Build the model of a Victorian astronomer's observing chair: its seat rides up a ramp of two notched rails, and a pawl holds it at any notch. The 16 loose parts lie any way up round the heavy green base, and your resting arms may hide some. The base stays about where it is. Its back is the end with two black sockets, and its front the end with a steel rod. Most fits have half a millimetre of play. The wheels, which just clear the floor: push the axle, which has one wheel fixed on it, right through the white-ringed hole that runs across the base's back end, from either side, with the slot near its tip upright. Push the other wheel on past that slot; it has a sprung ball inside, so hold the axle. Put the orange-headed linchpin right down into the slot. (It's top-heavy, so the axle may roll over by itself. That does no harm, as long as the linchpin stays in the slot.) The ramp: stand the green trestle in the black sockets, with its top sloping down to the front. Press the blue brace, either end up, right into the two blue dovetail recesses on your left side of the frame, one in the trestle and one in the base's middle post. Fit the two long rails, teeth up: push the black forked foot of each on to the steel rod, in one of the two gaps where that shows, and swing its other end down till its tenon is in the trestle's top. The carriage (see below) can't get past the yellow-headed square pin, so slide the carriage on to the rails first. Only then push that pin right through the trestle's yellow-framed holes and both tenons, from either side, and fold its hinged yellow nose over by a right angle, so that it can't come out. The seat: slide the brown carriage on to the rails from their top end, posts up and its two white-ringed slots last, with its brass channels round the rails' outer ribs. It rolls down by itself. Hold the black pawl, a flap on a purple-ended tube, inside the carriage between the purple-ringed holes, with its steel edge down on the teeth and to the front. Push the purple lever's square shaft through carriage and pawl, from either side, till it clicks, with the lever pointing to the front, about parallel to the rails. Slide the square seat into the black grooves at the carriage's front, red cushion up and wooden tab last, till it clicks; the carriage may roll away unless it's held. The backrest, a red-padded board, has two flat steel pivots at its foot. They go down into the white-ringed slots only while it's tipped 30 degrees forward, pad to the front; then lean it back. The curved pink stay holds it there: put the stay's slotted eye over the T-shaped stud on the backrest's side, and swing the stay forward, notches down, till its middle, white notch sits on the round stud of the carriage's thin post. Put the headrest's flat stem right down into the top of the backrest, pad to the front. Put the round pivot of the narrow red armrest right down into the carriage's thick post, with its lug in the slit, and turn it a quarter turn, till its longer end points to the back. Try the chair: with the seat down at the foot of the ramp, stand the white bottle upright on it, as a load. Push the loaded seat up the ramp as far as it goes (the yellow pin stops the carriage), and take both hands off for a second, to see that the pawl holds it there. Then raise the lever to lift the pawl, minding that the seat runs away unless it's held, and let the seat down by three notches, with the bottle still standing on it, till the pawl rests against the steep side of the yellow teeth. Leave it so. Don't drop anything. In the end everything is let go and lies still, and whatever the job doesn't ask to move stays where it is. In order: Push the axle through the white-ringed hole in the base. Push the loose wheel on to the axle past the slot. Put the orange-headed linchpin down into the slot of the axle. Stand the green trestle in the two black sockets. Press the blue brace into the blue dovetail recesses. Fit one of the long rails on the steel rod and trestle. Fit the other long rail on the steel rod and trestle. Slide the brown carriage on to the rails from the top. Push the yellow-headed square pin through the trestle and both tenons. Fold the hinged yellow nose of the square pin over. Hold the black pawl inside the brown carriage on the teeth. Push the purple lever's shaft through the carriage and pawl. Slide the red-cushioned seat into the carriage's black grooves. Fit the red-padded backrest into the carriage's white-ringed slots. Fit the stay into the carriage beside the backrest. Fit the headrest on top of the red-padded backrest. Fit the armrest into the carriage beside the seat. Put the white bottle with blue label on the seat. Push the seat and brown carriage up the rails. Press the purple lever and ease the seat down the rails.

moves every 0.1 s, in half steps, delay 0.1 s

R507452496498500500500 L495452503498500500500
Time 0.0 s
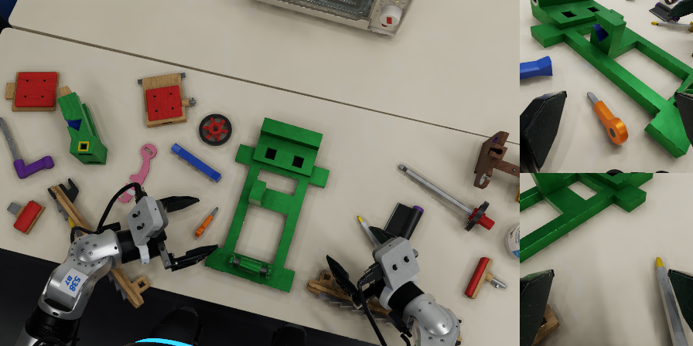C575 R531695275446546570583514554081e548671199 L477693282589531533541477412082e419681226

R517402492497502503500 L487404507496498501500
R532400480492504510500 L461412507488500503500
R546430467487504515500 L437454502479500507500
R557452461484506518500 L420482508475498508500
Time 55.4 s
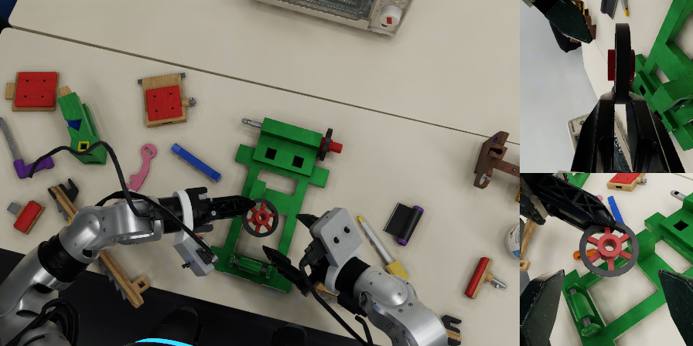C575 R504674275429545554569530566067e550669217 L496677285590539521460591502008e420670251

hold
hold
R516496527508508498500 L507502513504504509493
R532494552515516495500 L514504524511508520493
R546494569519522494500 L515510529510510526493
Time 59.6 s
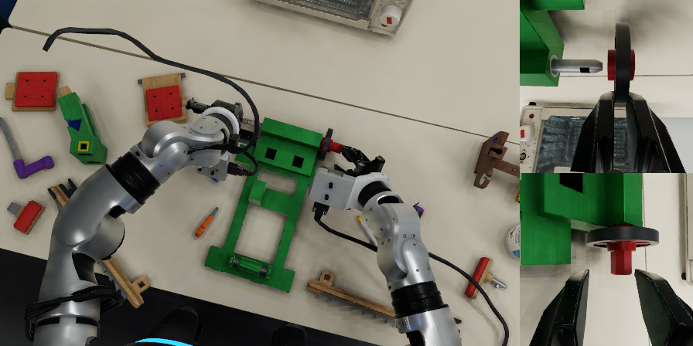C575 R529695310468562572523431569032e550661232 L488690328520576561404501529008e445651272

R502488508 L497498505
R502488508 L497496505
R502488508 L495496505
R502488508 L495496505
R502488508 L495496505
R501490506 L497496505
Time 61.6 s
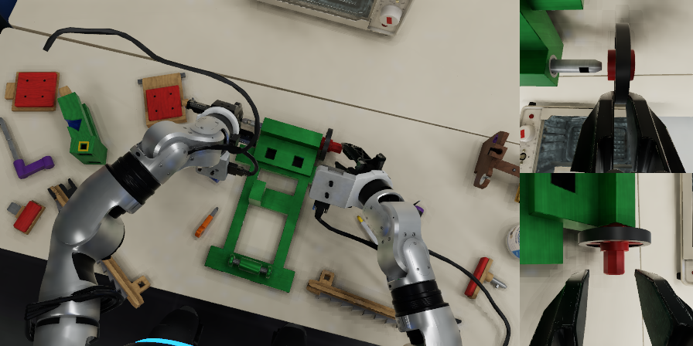C575 R529694311469560573522430567030e549661233 L488691329519576562404501529008e445651272

R493516522 L498498502
R493516516 L498498502
R496514509 L498498502
R496512509
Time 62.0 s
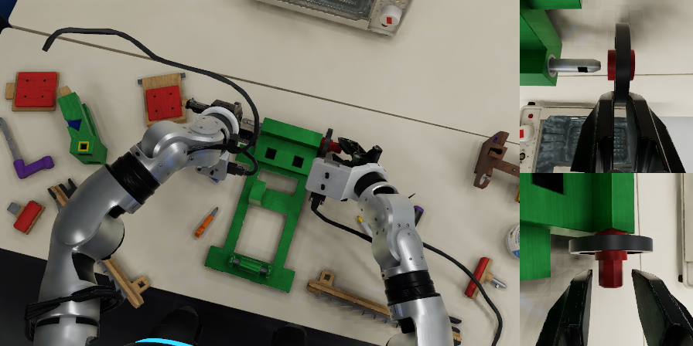C575 R528696314470561573523430567028e547661236 L488690329519576562404501529008e445651272

R492510510
R492510512
R492512512
R494510508
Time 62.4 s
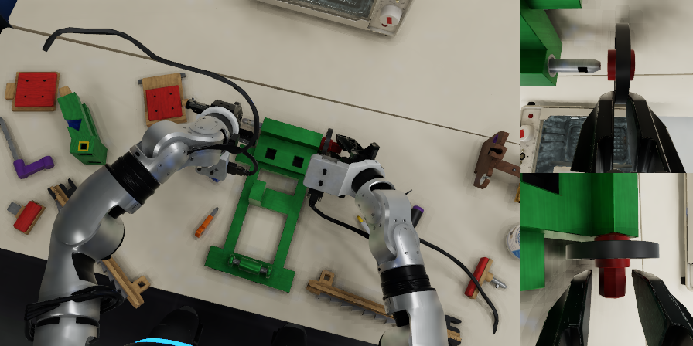C575 R527697316470561574523430567028e546662237 L488690329519576562404501529008e445651272

R495506503
R496502501
R494500501
R494500499
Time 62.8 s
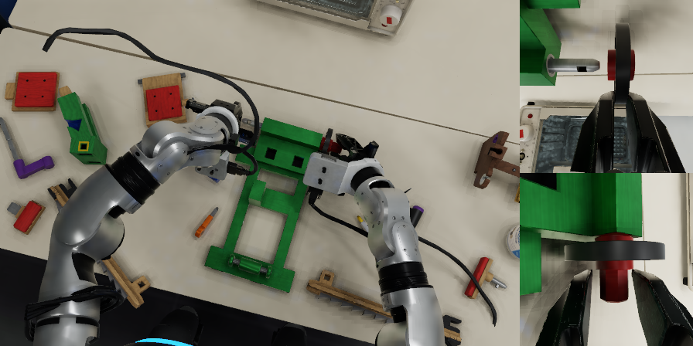C575 R527698317470561573523430567028e545662238 L487690329519576562404500529008e445651272

R494500499
R494500499
R494500499
R494500499
R496502501
R496502501
hold
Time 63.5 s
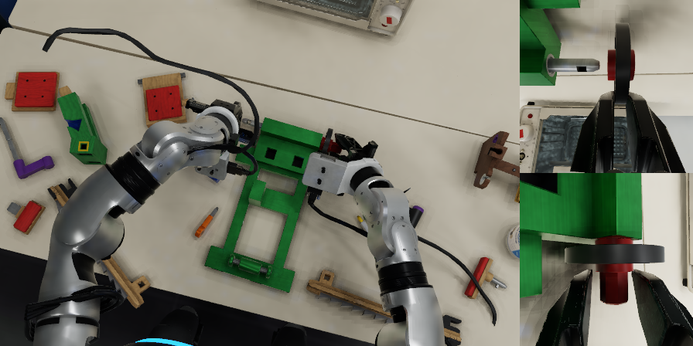C575 R527698317470561573523430568028e545662238 L487690329519576562404500529008e445651272

R496500501
R496500501
R496500501
R496500501
R496500501
hold
R498500500500500500472
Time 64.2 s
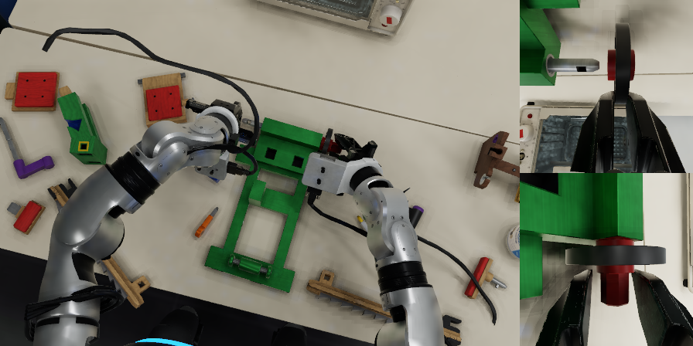C575 R527698317470561573522430568028e545662238 L487690329519576562404500529008e445651272

R502500500500500500472
R502500500500500500484
R502500500500500500484
R502500500500500500484
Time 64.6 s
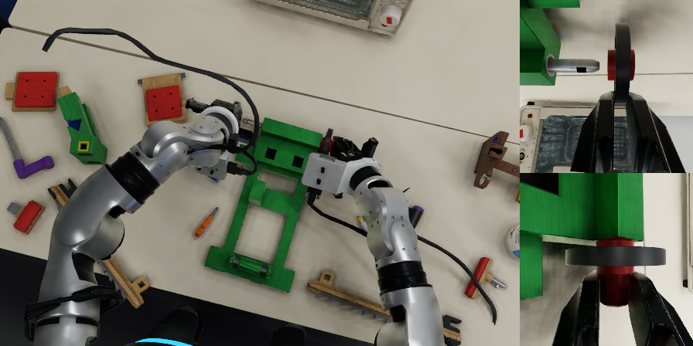C575 R527698317469561573522430568016e545662238 L487690329519576562404500529008e445651272

hold
R494498499500498502490
R488496501
R482494500500496502490
R478492501503494503490
R474492502503492505490
R467490501503490505490
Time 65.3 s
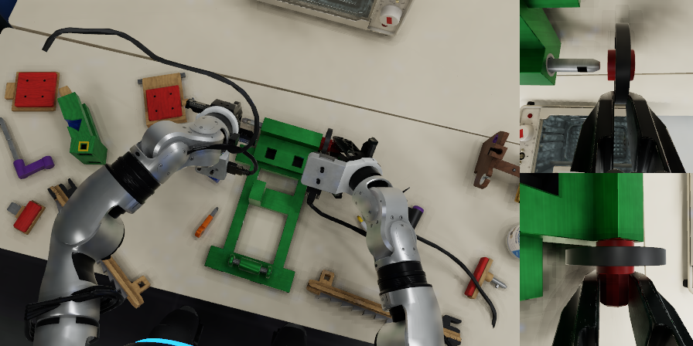C575 R527698317470561573522430568016e545662238 L487690329519576562404500529008e445651272

R467490501503490505490
R467490501503490505490
R467490501503490505490
R469490501503490505490
R469490501503490505490
R467490501503490505490
R467490501503490505490
R469490501503490505490
R469490501503490505490
R467490501503490505490
R469490501503490505490 L500498502500498500493
R469490501503490505490 L504498501
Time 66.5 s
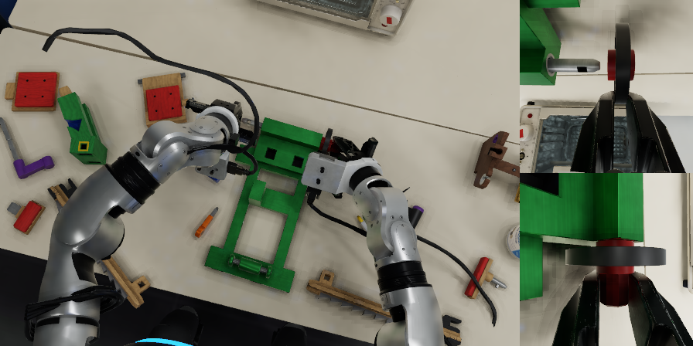C575 R527698317470561573522430568016e545662238 L488690329519576562404500529008e446651272

R467490501503490505490 L508500498
R467490501503490505490 L509502496
R469490501503492505490 L511500495
R469490501503492505490 L511500495
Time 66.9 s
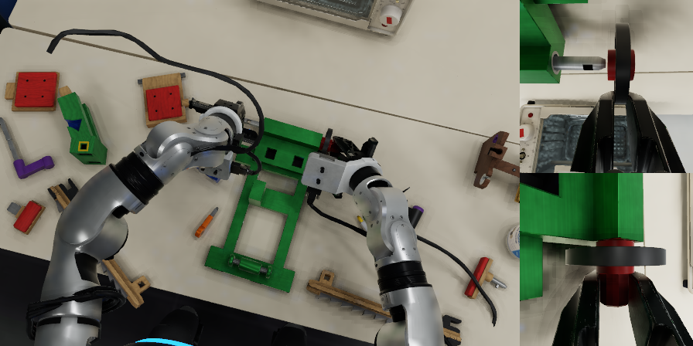C575 R527698317470561573522430568016e545662238 L489690329518576563404500528008e447651272

R467490501503490505490 L513500495
R467490501503490505490 L515500495
R469490501503490505490 L521500493
R469490501503490505490 L516500496
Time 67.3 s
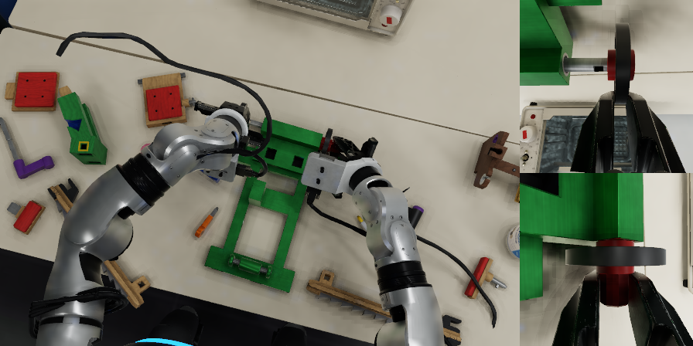C575 R527698317470561573522430568016e545662238 L491690328517576563404499528008e448651272

R467490501503490505490 L516500496
R467490501503490505490 L521500493
R469490501503490505490 L523498493
R469490501503490505490 L529498491
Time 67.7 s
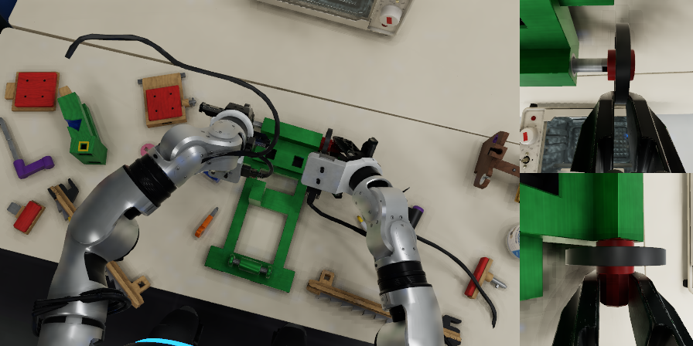C575 R527698317470561573522430568016e545662238 L492690328514576563404497526008e450651272

R467490501503490505490 L535498490499504494493
R469490501503490505490 L537498490499504494493
R469490501503490505490 L542498486498508490493
R467490501503490505490 L546496484497510486493
